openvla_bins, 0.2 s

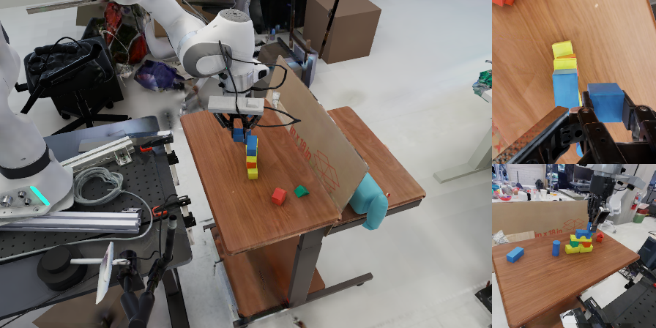R -21 -88 1024, 1 70 72, -100 -6 7, 30. Camera 837, -1 -68 -73

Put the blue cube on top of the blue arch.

137 127 130 128 127 127 0
